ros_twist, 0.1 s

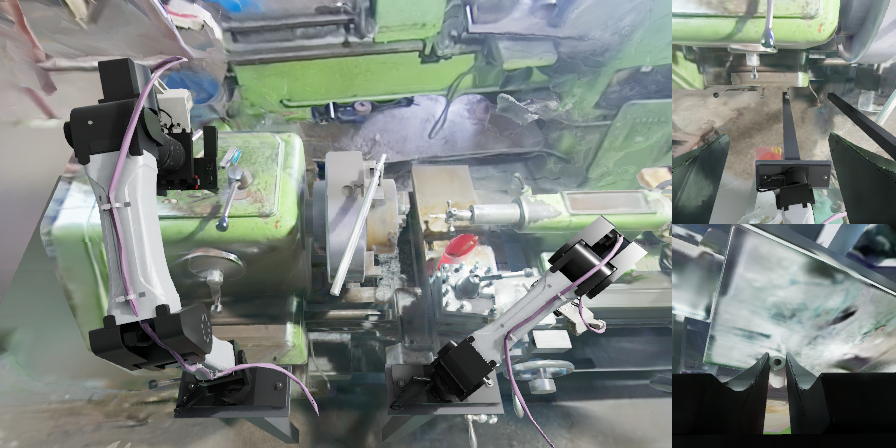R 266 -541 33, -6 5 -100, -42 91 7, 14. L 272 255 538, 51 0 -86, 2 -100 1, 87. Camera -154 -3 1089, 53 1 -85, -1 -100 -2

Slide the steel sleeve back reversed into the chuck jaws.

right_twist: {linear: {x: 0.133, y: 0.011, z: 0.056}, angular: {x: -0.01, y: -0.04, z: 0.45}}
right_gripper: {position: 0.000}
left_twist: {linear: {x: 0.000, y: 0.000, z: 0.000}, angular: {x: 0.00, y: 0.00, z: 0.00}}
left_gripper: {position: 0.087}
